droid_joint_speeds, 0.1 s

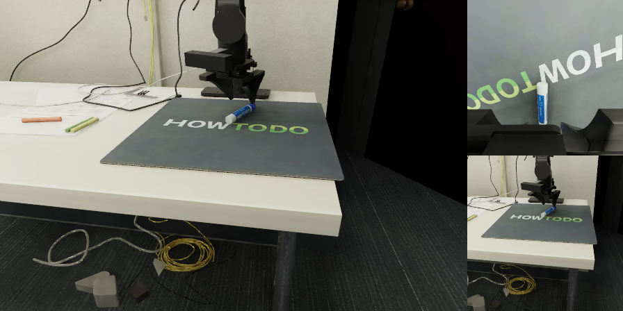R joints 9 87 52 -59 0 29, 183 49 46, -5 -1 -100, -34 -94 3, 55. Camera 882 165 250, -88 -17 -45, -19 98 -1

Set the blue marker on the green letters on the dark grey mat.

[0.01, 0.02, -0.12, 0.17, 0.01, 0.04, 0.28]
